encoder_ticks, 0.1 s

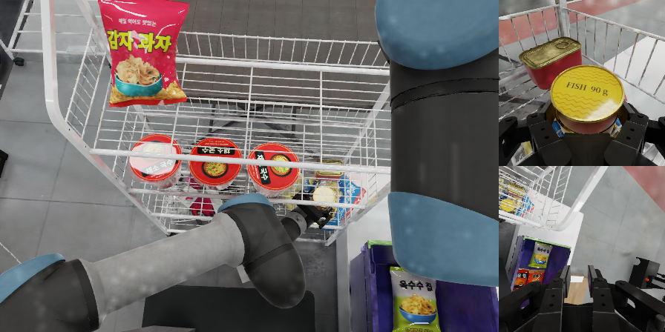R joints -179 -112 117 -107 -123 -23, 373 -247 361, 19 -54 -82, 28 -77 57, 22. L joints -239 30 54 -233 -76 -9, 510 -215 -466, 64 -58 -51, -67 -74 0, 71. Camera 149 7 756, 36 3 -93, 7 -100 0
6,771,3374,828,649,1781,22,-669,2390,2666,-601,1189,1950,71

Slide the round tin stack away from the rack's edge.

6,771,3374,828,649,1781,22,-727,2380,2707,-626,1237,1916,31
